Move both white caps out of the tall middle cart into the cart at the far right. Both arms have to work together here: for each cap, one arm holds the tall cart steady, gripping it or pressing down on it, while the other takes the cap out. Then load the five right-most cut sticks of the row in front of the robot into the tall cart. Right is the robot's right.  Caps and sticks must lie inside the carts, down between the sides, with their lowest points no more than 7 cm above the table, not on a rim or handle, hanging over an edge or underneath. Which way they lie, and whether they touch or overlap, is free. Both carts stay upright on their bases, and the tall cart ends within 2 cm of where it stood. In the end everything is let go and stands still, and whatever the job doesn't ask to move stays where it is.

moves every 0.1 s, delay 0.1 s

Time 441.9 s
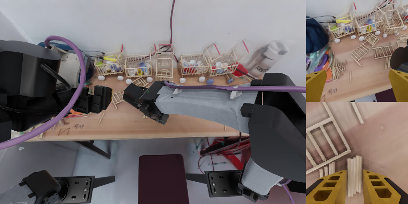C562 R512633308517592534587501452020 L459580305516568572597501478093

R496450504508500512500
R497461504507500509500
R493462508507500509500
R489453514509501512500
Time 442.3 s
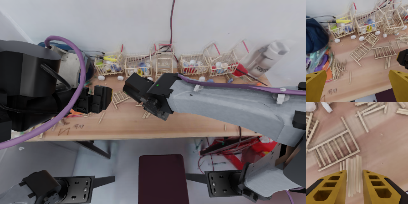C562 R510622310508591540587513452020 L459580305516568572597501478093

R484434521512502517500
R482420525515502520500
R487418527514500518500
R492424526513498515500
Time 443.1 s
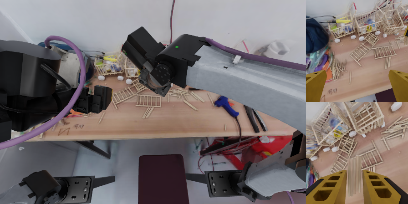C562 R505594326491584554585535461020 L459580305516568572597501478093

R510477533503477488500
R511486532502475486500
R512488531502475486500
R513485531503474486500
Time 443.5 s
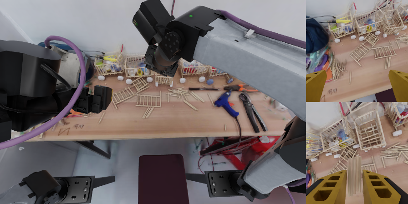C562 R509590337491585552595524479020 L459580305516568572597501478093

R512486530503476488500
R512489529502478489500
R510499526501484491500
R508507524499488493500
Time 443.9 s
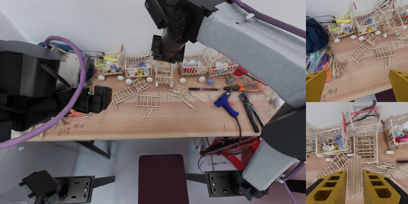C562 R514589347491586550599512497020 L459580305516568572597501478093

R506513521499493496500
R504512518499497498500
R503508516500499500500
R500499513
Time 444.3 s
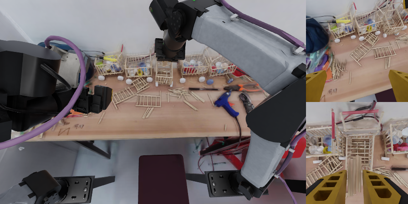C562 R517597351496589545600505500020 L459580305516568572597501478093

R499497512502499502500
R499495512503500502500
R500497512503500502500
R501498511502500502500
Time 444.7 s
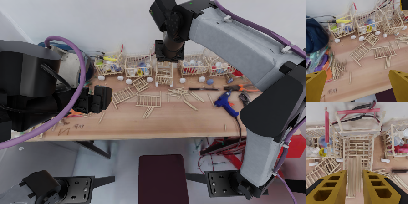C562 R517599353496590544600504500020 L459580305516568572597501478093

R501498511
R501499512502501502500
R500498512502501502500
R498496511503500502500
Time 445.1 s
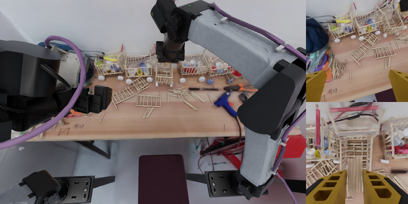C562 R518602355498590543600503499020 L459580305516568572597501478093

R498493508503500502500
R499490507503500503500
R499490507504500503500
R498490507504500503500
R498490507503500503500
R498490506503500503500
R498490506503500503500
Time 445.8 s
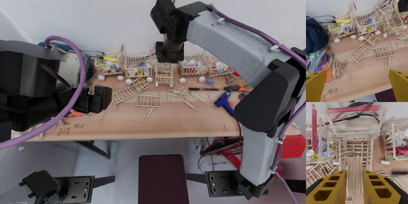C562 R518602355498590543600503498020 L459580305516568572597501478093

R499491506503500503500
R499491506503500503500
R499491506503500503500
R498491506503500503500
R498491506503500502500
R498491506504500502500
R498491506503500502500
R498493505503500502500
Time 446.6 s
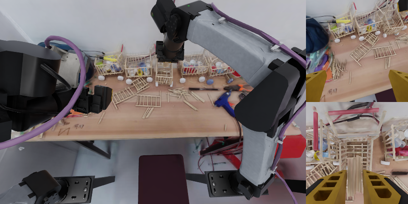C562 R518602355498590543600504498020 L459580305516568572597501478093

R498492505503500502500
R499493505503500502500
R499493505503500502500
R498493505503500502500
R498493505503500502500
R498493505503500502500
R499493505503500502500
R499493505503500502500
R498493505503500502500
R498496505
R499498506502500501500
R499505508501500501500
R500512510500500500500
R500518511499501499500
R499519511499501499500
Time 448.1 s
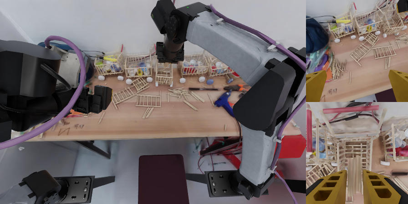C562 R519606356499591541600502497020 L459580305516568572597501478093

R498516510499500500500
R497511510500500500500
R497507509
R497507508501500501500
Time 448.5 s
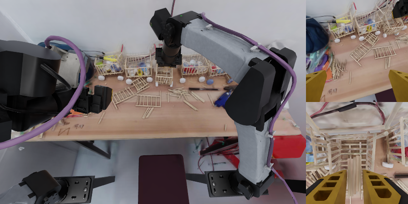C562 R520612357502593537600499497020 L459580305516568572597501478093

R498508506500500500500
R498510506
R498508506
R498506505501500500500
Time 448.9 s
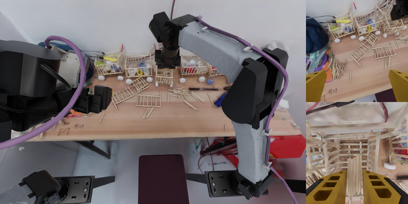C562 R519615357503594535600498497020 L459580305516568572597501478093

R498506505
R498508505500500500500
R498508505
R498507505
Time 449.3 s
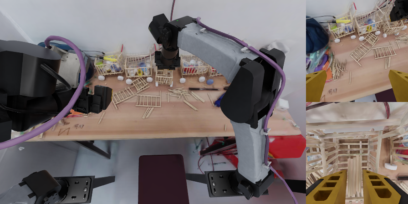C562 R520618357504594534600497497020 L459580305516568572597501478093

R498502505
R498499505
R498499505
R498499505
R498499505
R498499505
R498499505
R498499505
